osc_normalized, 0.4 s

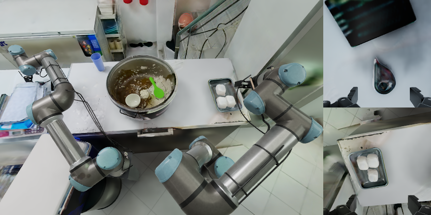R 372 -366 431, 47 -1 -88, 1 100 0, 87. L 567 1075 69, -1 28 -96, -100 -4 0, 88. Camera -141 33 1090, 47 2 -88, 8 -100 2

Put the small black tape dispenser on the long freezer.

[0.000, 0.000, 0.000, 0.000, 0.000, 0.000, -0.99, -0.015, 0.044, -0.130, 0.006, -0.003, -0.024, -0.76]
